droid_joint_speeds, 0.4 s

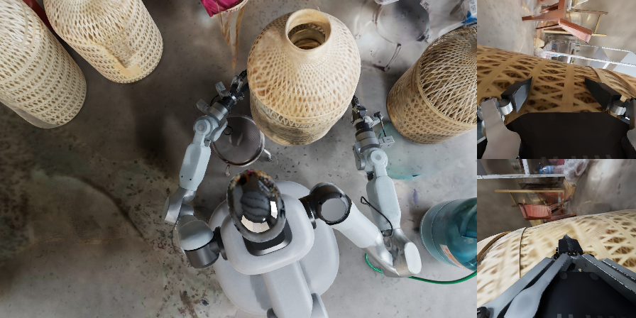R joints -119 61 75 129 148 1 10, 361 -499 502, 94 -18 -28, -25 16 -95, 0. L joints 32 -74 7 -93 -128 14 -25, 583 -148 494, 55 -82 -17, 18 -8 98, 92. Camera 6 -6 1963, 18 1 -98, -32 -94 -7

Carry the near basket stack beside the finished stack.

[-0.16, 0.33, 0.25, -0.06, 0.05, -0.32, -0.04, 1.00, -0.01, -0.11, 0.19, -0.03, 0.05, -0.08, 0.00, 0.00]
